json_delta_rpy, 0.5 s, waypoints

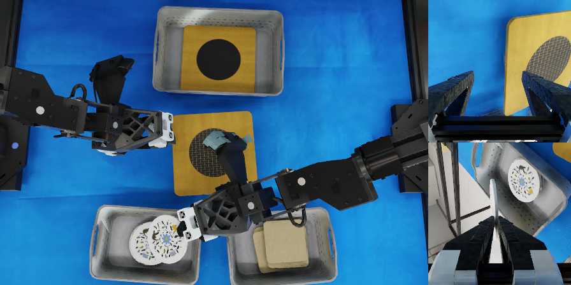R -162 49 138, -25 76 -60, 17 -58 -80, 3. L 1 105 78, 3 -48 -88, 5 -88 48, 55. Camera -156 6 786, 21 -1 -98, 0 -100 1

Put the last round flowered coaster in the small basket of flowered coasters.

{"right": {"position": {"x": -18.0, "y": 55.5, "z": -26.1}, "rotation": {"roll": -16.5, "pitch": -5.6, "yaw": 0.6}, "grip": 0.00}, "left": {"position": {"x": 4.2, "y": 3.2, "z": -5.9}, "rotation": {"roll": 0.9, "pitch": -0.1, "yaw": 0.4}, "grip": 0.99}}
